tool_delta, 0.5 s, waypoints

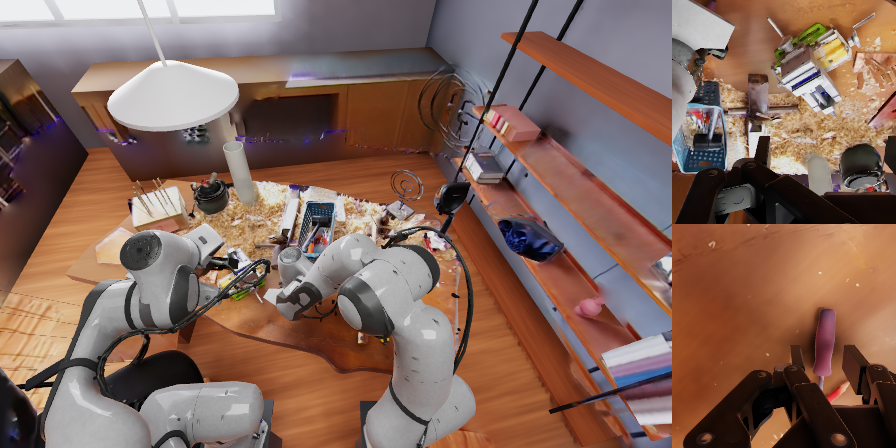R -117 1081 499, -1 100 1, -85 -1 53, 39. L -316 716 440, 0 89 47, -100 0 0, 89. Camera 1114, 2 76 64, 100 -3 0

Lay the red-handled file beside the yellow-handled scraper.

R499506517502501500499
